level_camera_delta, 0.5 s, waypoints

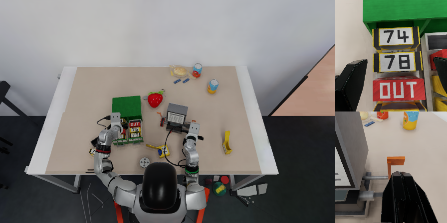R 165 984 492, 23 33 92, 97 0 -24, 0. L -251 1016 507, -8 76 65, 99 2 10, 74. Camera 1107, 2 86 51, 100 -2 0

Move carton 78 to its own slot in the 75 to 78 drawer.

R500500500500500500501 L495496507502498499501
